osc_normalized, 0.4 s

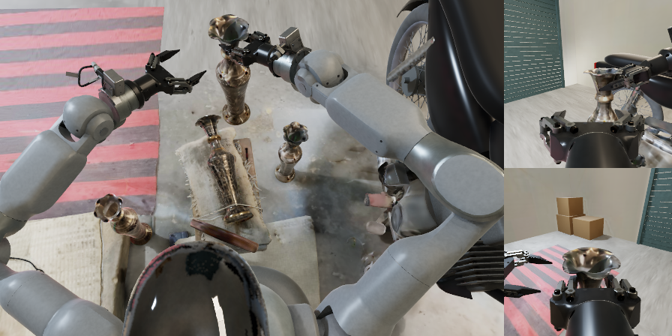R 697 -16 790, 67 65 -36, 70 -72 0, 49. L 651 82 770, 70 -68 -21, -70 -71 0, 97. Camera 43 -43 1472, 40 -3 -92, -3 -100 1

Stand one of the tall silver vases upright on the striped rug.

[0.031, 0.085, -0.005, 0.008, 0.006, 0.013, 0.86, 0.000, 0.000, 0.000, 0.000, 0.000, 0.000, -1.00]
